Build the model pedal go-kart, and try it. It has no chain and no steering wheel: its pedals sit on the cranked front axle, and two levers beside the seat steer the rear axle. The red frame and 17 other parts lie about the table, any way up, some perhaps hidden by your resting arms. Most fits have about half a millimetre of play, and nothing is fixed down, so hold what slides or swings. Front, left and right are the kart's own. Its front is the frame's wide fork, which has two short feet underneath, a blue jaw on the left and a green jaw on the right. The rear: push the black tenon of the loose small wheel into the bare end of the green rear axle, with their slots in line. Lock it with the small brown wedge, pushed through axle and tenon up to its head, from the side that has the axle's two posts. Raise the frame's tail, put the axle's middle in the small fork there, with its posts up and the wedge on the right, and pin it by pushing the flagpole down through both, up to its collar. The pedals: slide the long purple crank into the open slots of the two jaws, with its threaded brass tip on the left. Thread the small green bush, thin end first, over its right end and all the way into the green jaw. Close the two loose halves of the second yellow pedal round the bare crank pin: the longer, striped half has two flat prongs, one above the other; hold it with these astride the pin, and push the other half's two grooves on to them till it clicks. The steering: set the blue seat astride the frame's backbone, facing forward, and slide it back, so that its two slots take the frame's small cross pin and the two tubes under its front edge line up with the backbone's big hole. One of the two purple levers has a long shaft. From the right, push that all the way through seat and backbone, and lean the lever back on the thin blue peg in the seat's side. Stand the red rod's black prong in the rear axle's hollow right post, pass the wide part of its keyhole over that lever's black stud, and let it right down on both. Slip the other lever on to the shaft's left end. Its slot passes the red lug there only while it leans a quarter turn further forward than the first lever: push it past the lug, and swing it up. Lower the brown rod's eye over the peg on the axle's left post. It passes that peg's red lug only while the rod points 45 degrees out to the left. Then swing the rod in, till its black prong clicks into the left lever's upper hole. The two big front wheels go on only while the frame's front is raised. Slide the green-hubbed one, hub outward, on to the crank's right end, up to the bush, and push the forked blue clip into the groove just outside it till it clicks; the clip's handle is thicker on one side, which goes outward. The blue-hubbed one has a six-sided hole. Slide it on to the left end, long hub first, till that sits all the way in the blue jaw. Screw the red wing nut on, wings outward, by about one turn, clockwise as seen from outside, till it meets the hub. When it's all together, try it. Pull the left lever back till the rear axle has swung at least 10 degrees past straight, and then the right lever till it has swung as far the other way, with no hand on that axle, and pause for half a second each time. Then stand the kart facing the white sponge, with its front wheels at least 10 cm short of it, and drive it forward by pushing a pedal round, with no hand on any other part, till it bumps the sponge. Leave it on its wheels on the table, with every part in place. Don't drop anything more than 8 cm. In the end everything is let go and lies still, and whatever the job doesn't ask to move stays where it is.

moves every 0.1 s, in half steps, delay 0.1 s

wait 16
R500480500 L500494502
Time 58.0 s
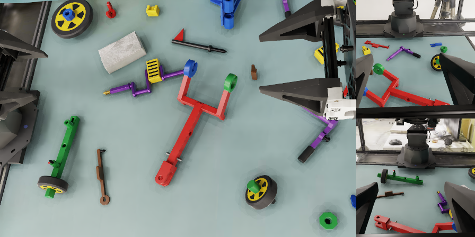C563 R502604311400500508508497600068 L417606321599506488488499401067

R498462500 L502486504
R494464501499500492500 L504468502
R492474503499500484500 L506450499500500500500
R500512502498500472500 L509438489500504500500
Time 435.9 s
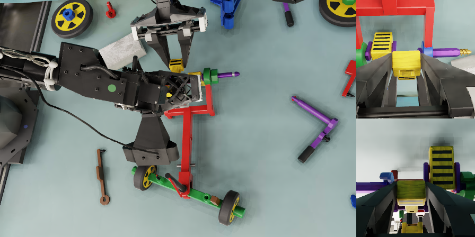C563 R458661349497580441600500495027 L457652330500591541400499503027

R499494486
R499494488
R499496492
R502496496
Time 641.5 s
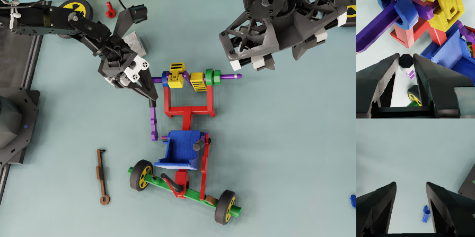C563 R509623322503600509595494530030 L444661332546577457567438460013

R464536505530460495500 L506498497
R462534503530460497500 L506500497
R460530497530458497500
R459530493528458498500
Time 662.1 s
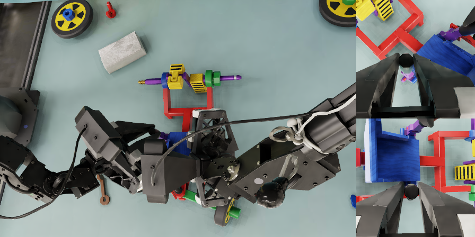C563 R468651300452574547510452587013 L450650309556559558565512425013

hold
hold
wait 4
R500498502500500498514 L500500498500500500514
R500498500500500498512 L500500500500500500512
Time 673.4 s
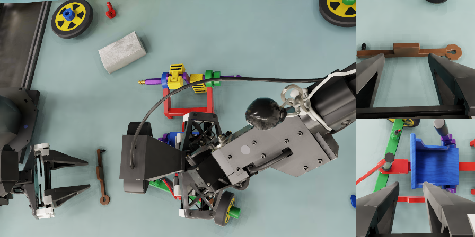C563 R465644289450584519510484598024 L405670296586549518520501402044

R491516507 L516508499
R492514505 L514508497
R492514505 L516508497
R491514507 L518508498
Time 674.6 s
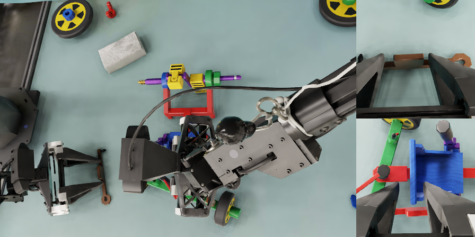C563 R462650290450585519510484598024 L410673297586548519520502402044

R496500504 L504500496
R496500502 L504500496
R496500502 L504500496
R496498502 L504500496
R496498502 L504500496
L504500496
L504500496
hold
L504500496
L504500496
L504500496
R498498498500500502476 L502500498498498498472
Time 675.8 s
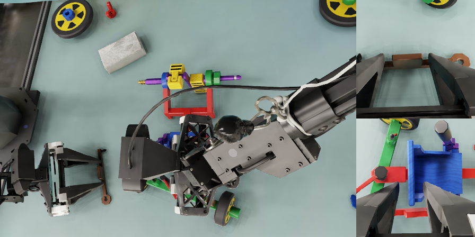C563 R462650291450585519511484598024 L411673297586548518520501402044

R498498500500500502476 L502500498498500498472
R498498500500500500489 L500500500498500500483
L500500500500500500489
L500500500500500500489
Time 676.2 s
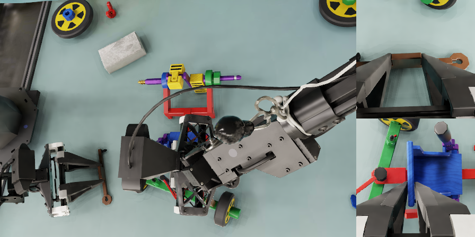C563 R461650291450584519511484598006 L411673297586548518521500402029

L500500502500500500489
L500492500
L500484498
L504466496
L505454494496498498490
L524434478486494495490
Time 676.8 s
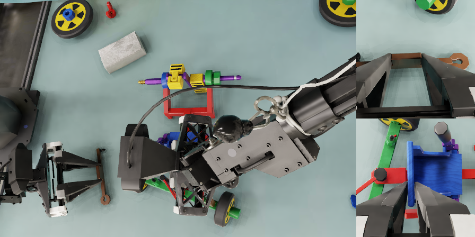C563 R461650291450585519511484598006 L411670296586548518520500402029

L545420458475492494490
L574416470480488496490
L595420490486484499490
L594440518496484504490
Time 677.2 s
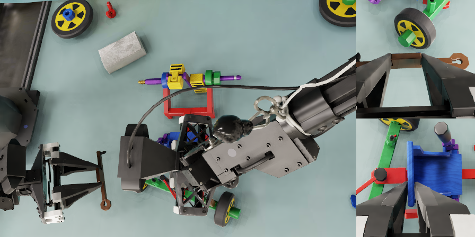C563 R461650291450585519511484598006 L420658292586548518525491404029

L579456529503486506490
L563468529504492506490
L546474518502494502490
L539482515500496502490
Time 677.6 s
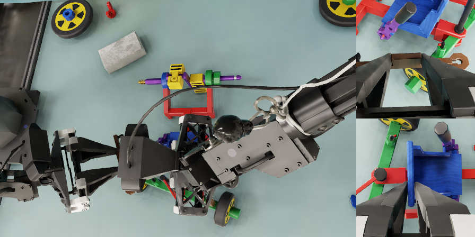C563 R461650291450585520511484598006 L433652298582551527533496406029

L533488513500498502490
L531492513502498502490
L527494512
L523494506502500500490
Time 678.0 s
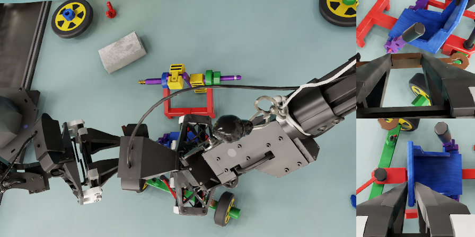C563 R461650291450585520511484598006 L438651301580552530536498407029

L518494500
L512500495
L509504493
L507508493
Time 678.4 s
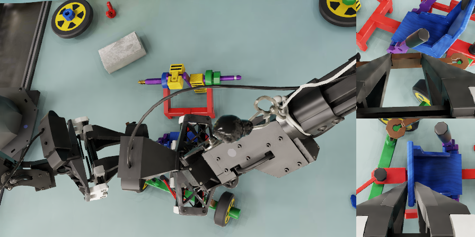C563 R461650291450585520511484598006 L439652303579553531536499407029

L505508494
L506504496
L504500496
L504496496
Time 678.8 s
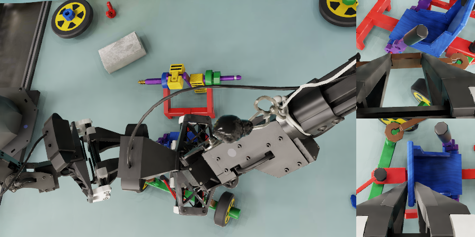C563 R461650291450585520511484598006 L440654302580552530536499407029

L504496496
L504496496
L504496496
L504496496
L504496496
L504496496
L502496498
L502498498
L502498498
L502498498
L502498498
hold
hold
L502498498
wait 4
L500500500
L500504498
L500506500
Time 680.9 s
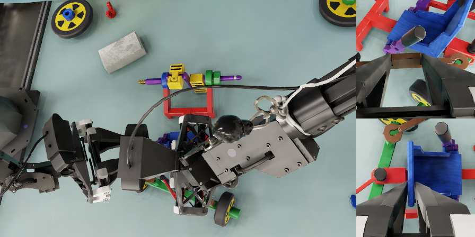C563 R461650291450585520511484598006 L440653302580552530536499407029

L498510500
L498508500
L498508500
L496510500
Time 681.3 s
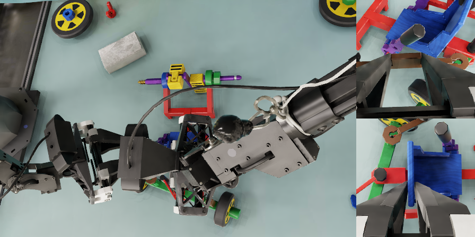C563 R461650291450585520511484598006 L440654302580552530536498407029

L496510500
L496510502
L496510502
L494508503
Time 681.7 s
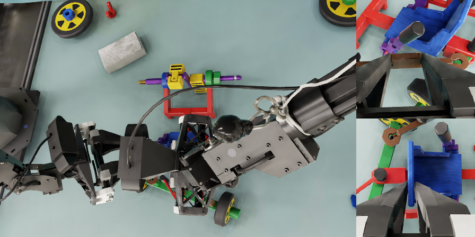C563 R461650291450585520511484598006 L441656301580552529536498407029

L494506503
L494506504
L494506504
L494504504
L494504503
L494504503
L494504503
L494504504
L494504504
L494504504
L494504504
L494504504
L494504504
L494504504
L494504503500500500490
L496502502
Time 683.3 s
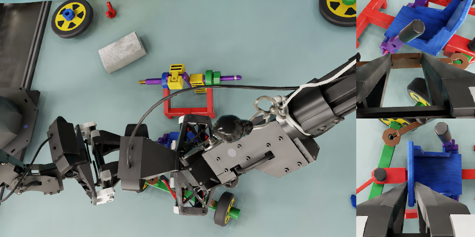C563 R461650291450585520511484598006 L441656301580552529536498407029

L496500502
L496502504
L496502502
L496502502
L496502502
L496502502
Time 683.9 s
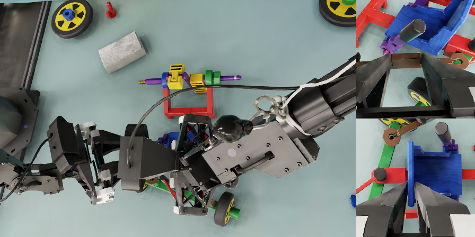C563 R461650291450585520511484598006 L440656302580552529536497407029

hold
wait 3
L500500500
L500502498
L500504498
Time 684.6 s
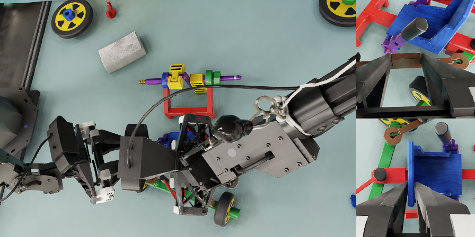C563 R461650291450585520511484598006 L440657302580552530536498407029

L500508498
L500510498
L500508498
L500508498
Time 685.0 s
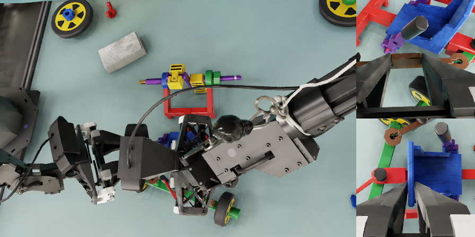C563 R461650291450585520511484598006 L440657302580552530536497407029

L500510498
L498512498
L498510498
L500510498
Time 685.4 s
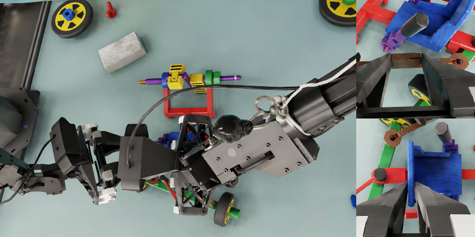C563 R461650291450585520511484598006 L440659302580552530536497407029

L498510498
L498508498
L498506498
L498504498
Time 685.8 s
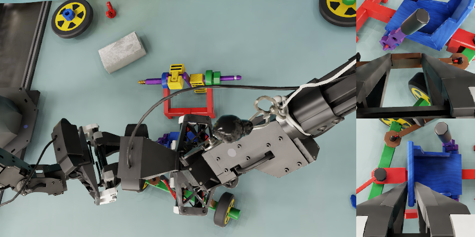C563 R461650291450585520511484598006 L440660302580552530536497407029

L498504498
L498504498
L498504498
L498504498
L498504498
L498504498
L498504498
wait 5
L498504498
L498506500
L498506500
L500508502
L500506500
L500506500
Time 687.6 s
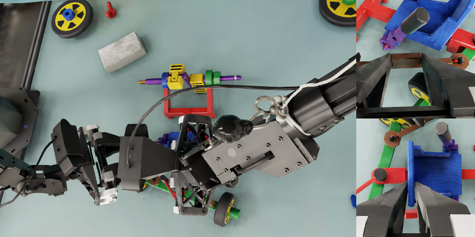C563 R461650291450585520511484598006 L440660302581551530536497407029

L500504500
L498506502
L500504500
L500506500
L498506500
L498506500
L500504500
L500504500
L500504500
L500504500
L500504500
L500504500
L500504500
L500504500
L500504500
L498506500
L500504500
L502504500502508502490
L504502498502514502490
L506502497502518502490
L506504496502520502490
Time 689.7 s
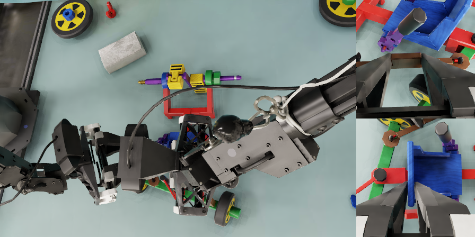C563 R461650291450585520511484598006 L441660301582551527532498405029

L506502496502522502490
L506502496502522502490
L501504494500514502490
L499504494
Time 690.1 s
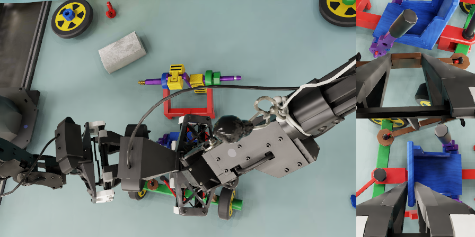C563 R461650291450585519511484598006 L442660300585550517520499402029

L499502492
L499502490
L497502486
L498500482
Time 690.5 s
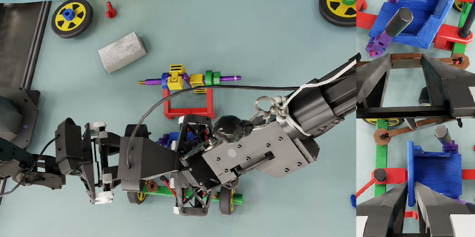C563 R461650291450585519511484598006 L442660299585551516519499402029

L503502484500506500490
L505502488498512500490
L507502489496516500490
L506504496496516500490
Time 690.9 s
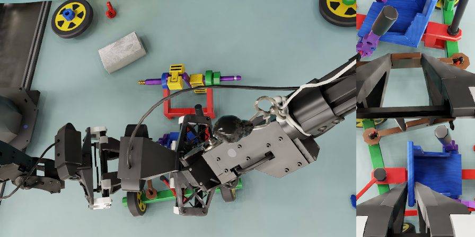C563 R461650291450584519511484598006 L442660296586551511515498401029

L506504499496516498490
L504502500496516500490
L502502500498510500490
hold
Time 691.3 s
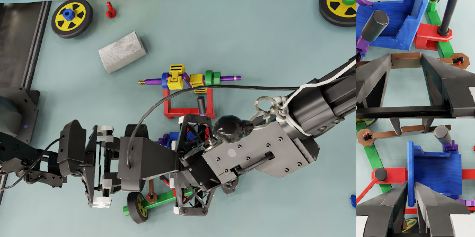C563 R461650291450584519511484598006 L444660295587550502506495400029

L498500504
L498500504
L498500504
L496500504
L498500504
hold
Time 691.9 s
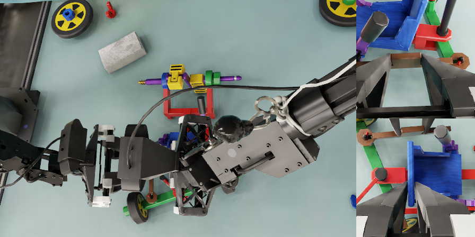C563 R461650291450584519511484598006 L444660295587550501504495400029

L498500504
L498500504
L498500504
L498500504
L498500504
L498500504
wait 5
L500500502500502500490
L502500502500506500490
L504500500500508500490
L504500500502508500490
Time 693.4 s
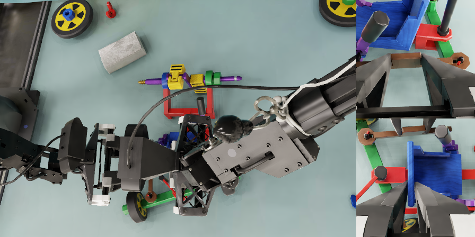C563 R461650291450584519511484598006 L444660295586550499502494400029

L506500499502508500490
L506500499502508500490
L506500499500506500490
L506502501500506500490
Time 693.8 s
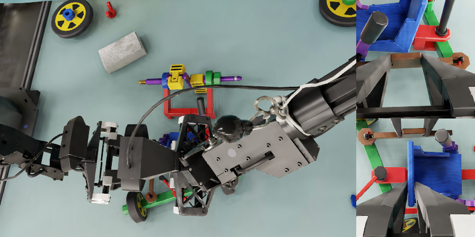C563 R461650291450584519511484598006 L444660295586550496498495400029

L506502501
L504502500
hold
hold
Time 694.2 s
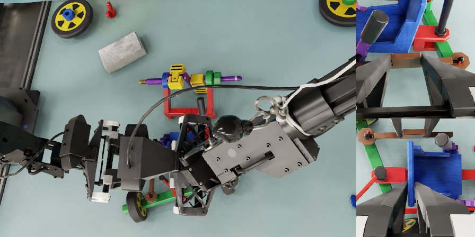C563 R461650291450584519511484598006 L444660295586550494496495400029

hold
hold
hold
hold
L502504500
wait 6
L506502499500502500490
L510502499500504500490
R494500501 L512502499500506502490
R492500503 L514500499500506500490
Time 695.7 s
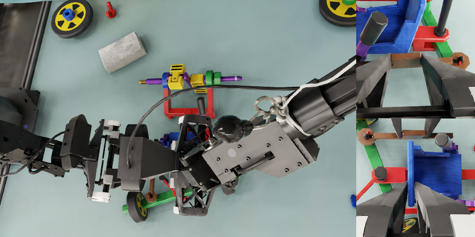C563 R461650291450585519511484598006 L445660295586550493494496400029

R486498501 L516502499500506500490
R482500502 L518500498500508500490
R480498504 L520500498500506500490
R476496504 L522500500500506500490
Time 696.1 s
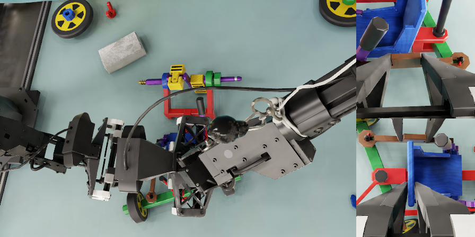C563 R461650290451585519511484598006 L446660295585551488489495401029

R479498508 L520500500
R481498508 L520498500
R483498510 L520498502
R481496508 L518500502
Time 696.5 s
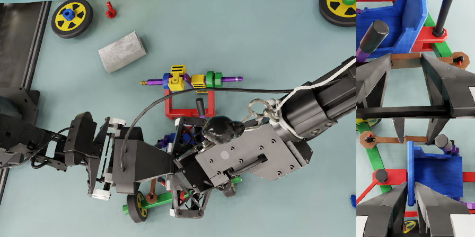C563 R460650290452585519511484598006 L446660295585551487487495401029

R481498510 L518498502
R483500510 L518498502
R483498510 L518498502
R481498510 L518498502
R481496508 L518498502
R483498510 L518498502
R483498510 L518498502
R481498510 L518498502
R483498510 L518498502
R483498510 L518498502
R483498510 L518498502
R483498510 L518498502
R483498510 L518498502
R483498510 L518498502
R483500510 L518498502
R483498510 L518498502
R483498510 L518498502
R481496508 L518498502
R483500510 L518498502
R488498505 L512500503
R492496503 L506500499
R492496505 L506500499
R498496500 L502502498
R504494498 L496502496
R504492496 L494504497
R504492498 L496504498
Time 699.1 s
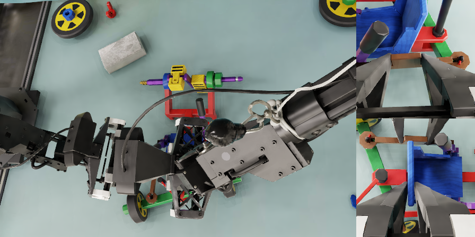C563 R460650290451585520511483598006 L446660295585551487488495401029

R502492498 L498504496
R504492498 L498504496
R504492498 L498504496
R504492498 L498502496
R502492496 L498502496
R502492496 L498504496
R502492496 L498504496
R502492496 L498504496
R502492498 L498502496
R502494496 L498504496
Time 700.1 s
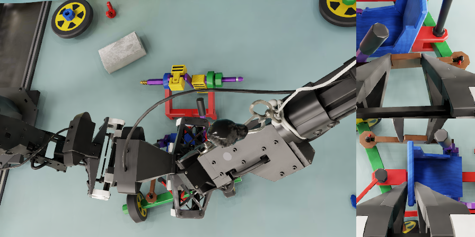C563 R460650290451585520511484598006 L446660295585550487488495401029

R502496496 L498504498
R502494498
R502494498
R500494498 L498504498
R500494498 L498504498
R500494498
R500494496
R500494496
R500494498
R500494498
R500494498
R500494498
R500496498
R500496498
R498496498
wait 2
L502502498
R496498500 L504502500
R496498502
R496498502
R496498500
R496498500
R496498500
R496496500
R496496500
R496498500
R496498500
R496498500
R496496500
R496496500
R496496500
hold
R496496500
R496498500 L502502504502502502490
R496496500 L503500510504502502490
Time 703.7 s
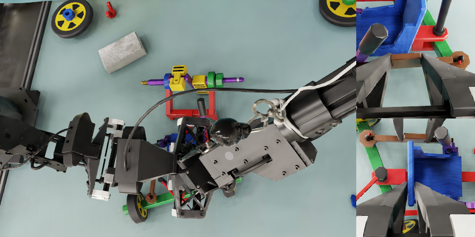C563 R461650290451585520511484598006 L446660295586550487488495401029

R496496500 L503498514506502501490
R496496500 L503496514508504501490
L504500518508504501490
L504498520
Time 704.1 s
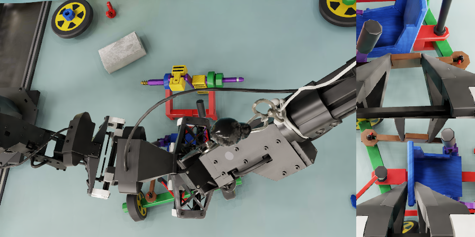C563 R461650290451585520511484598006 L446660295585551486486497401029

L504500524
L504500526
L504500524
L504500520
